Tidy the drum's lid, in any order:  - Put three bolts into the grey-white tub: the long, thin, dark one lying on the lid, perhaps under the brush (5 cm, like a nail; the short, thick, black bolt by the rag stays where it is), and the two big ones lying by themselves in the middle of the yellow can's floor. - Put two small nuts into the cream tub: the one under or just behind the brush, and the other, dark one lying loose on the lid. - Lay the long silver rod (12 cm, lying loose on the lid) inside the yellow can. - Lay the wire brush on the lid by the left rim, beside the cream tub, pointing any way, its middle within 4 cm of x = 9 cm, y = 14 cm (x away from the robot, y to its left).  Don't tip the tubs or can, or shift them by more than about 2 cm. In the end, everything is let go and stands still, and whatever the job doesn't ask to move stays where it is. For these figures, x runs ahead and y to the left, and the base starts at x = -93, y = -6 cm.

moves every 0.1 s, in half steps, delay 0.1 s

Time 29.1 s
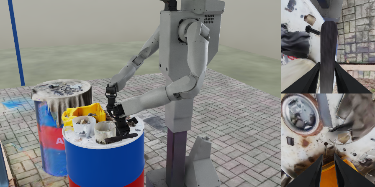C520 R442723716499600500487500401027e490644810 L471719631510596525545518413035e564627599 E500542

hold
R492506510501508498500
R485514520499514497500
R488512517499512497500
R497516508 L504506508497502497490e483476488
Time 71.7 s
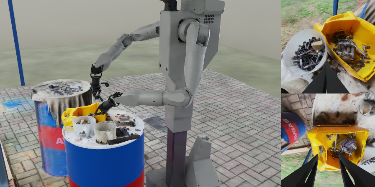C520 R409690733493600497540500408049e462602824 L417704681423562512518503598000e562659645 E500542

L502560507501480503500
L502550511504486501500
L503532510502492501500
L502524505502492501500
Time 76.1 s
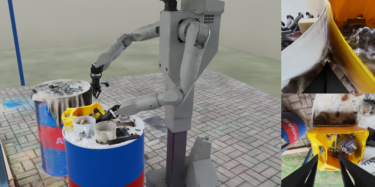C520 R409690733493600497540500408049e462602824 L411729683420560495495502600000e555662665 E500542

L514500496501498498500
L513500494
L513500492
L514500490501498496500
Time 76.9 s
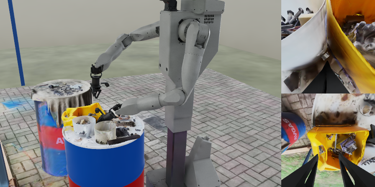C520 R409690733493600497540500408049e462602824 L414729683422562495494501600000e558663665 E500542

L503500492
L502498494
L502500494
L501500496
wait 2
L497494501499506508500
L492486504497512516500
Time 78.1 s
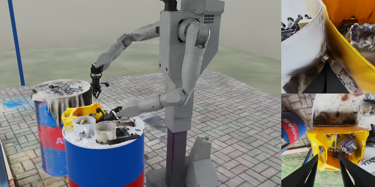C520 R409690733493600497540500408049e462602824 L413728683416554500501502600000e559663661 E500542

L476492509
L475494510
L478490514
L483494517
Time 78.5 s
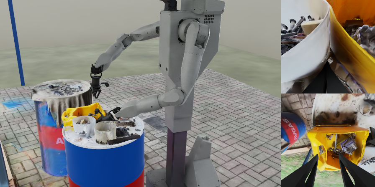C520 R409690733493600497540500408049e462602824 L411729681416554499501503600000e556662661 E500542

L489500513
L493506508
L497510509
L497508509
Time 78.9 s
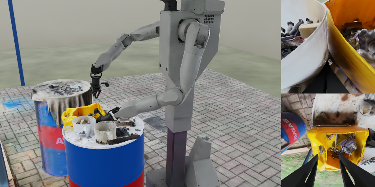C520 R409690733493600497540500408049e462602824 L409729682415552499501503600000e555661662 E500542

L499506508
L500502506
L501502504
L501502504
L501504504
L501502504
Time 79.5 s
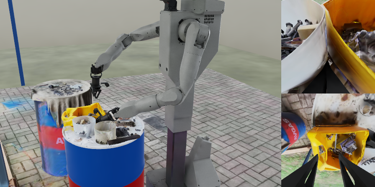C520 R409690733493600497540500408049e462602824 L408729682415552500501503600000e554661663 E500542

L501502503
L501502504
L506504502499500496500
L511506498
L517504495501498496500
L518504496501496496500
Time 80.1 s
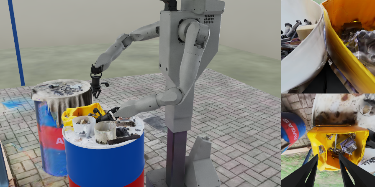C520 R409690733493600497540500408049e462602824 L408729682415553499501503600000e554661663 E500542

L518502496
L517502495501498496500
L517502489501496496500
L517502487501496496500
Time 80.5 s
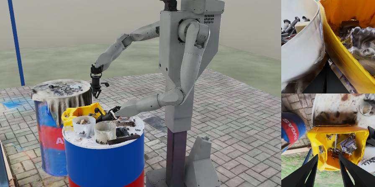C520 R409690733493600497540500408049e462602824 L411729684417555499501502600000e556662663 E500542

L517502487501496496500
L518502485499494496500
L513502488
L507502492
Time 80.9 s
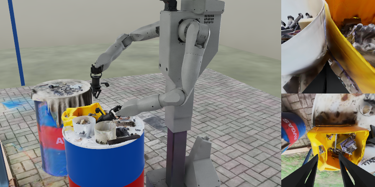C520 R409690733493600497540500408049e462602824 L413729683418557497498502600000e558663663 E500542

L505500493
L503502491
L503502492
L502502494
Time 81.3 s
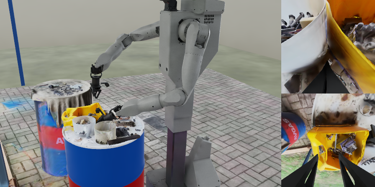C520 R409690733493600497540500408049e462602824 L414729682418557497498502600000e559663663 E500542

L502502494
L501500496
L501500496
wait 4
L507500492502496501500
L512502483503490499500
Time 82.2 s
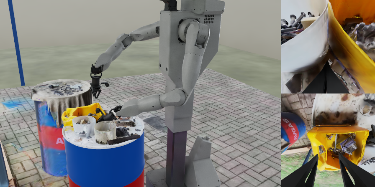C520 R409690733493600497540500408049e462602824 L414729682418557496497502600000e559663663 E500542

L515502482503486499500
L516502484503486497500
L518502491504486495500
L518502496505486493500
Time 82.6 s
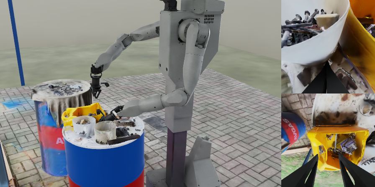C520 R409690733493600497540500408049e462602824 L416729676420558489487501599000e562664664 E500542

L520502498505486493500
L522502499506486494500
L523502502506488496500
L522502503504490495500
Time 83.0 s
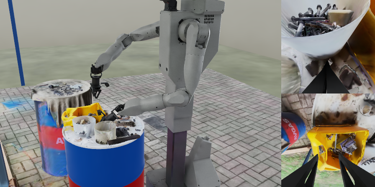C520 R409690733493600497540500408049e462602824 L420729673424562482476499597000e565665666 E500542

L523502502504490495500
L523502500504490495500
L526502498504490495500
L527502497504488495500
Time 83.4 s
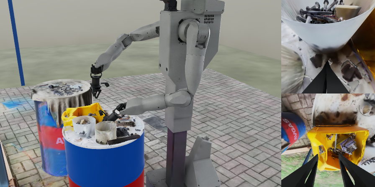C520 R409690733493600497540500408049e462602824 L424729672427565478470498595000e568665668 E500542

L525502496504488495500
L524502498504488495500
L516486501503494497500
L509470505
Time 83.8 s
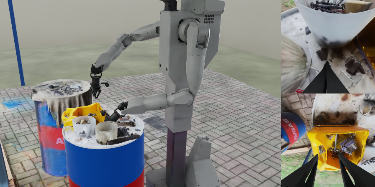C520 R409690733493600497540500408049e462602824 L429729670432568475463497593000e571666671 E500542

L504444508498500506500
L499422510497500509500
L499396515497502514500
L503384516497504516500
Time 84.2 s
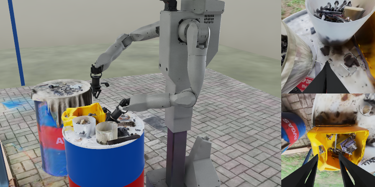C520 R409690733493600497540500408049e462602824 L433721671432568473462499592000e576667671 E500542

L511378512494506517540e542502506
L516380510494506517540e544502507
L518398510498506518538
L517412512499508516518
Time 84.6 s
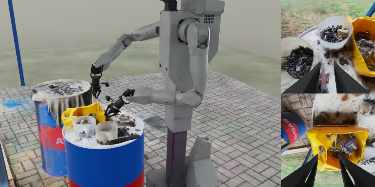C520 R409690733493600497540500408049e462602824 L436700672426561472465499594037e584667670 E500542

L508446503499504510507
L498472499500502506500
L490484503
L490484505
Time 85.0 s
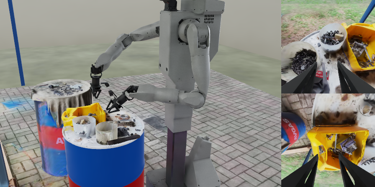C520 R409690733493600497540500408049e462602824 L439693672423558474467499594049e588667668 E500542

L489484507
L487482506
L490486503
L495492502
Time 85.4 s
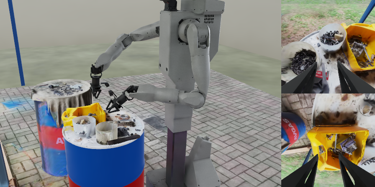C520 R409690733493600497540500408049e462602824 L439693672422558474468499595049e588667668 E500542

L497494501
hold
hold
hold
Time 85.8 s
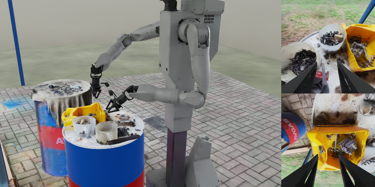C520 R409690733493600497540500408049e462602824 L439692672422557474468498595049e588667668 E500542

hold
hold
hold
hold
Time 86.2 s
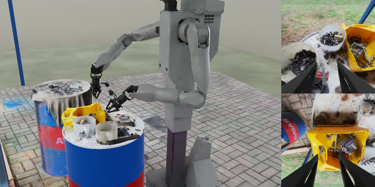C520 R409690733493600497540500408049e462602824 L439692672422557474468498595049e588667668 E500542

hold
hold
hold
hold
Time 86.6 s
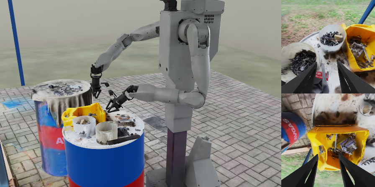C520 R409690733493600497540500408049e462602824 L439692672422557474468498595049e588667668 E500542

hold
hold
hold
hold
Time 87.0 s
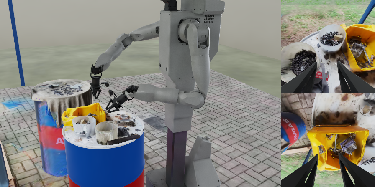C520 R409690733493600497540500408049e462602824 L439692672422557474468498595049e588667668 E500542

done
